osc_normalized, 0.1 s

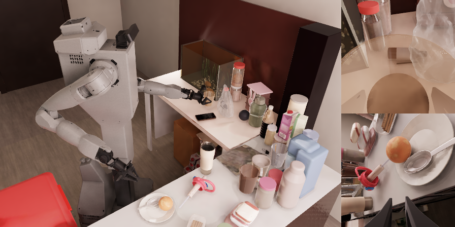R 220 -424 132, 83 -27 -48, -54 -23 -81, 16. L 603 526 82, 85 34 -39, 37 -93 0, 79. Camera 522 -1536 1341, -9 82 -56, 99 11 0

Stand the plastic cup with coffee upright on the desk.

[0.000, 0.000, 0.000, 0.002, -0.003, 0.008, 0.64, 0.000, 0.006, 0.005, 0.000, 0.000, 0.000, -0.74]
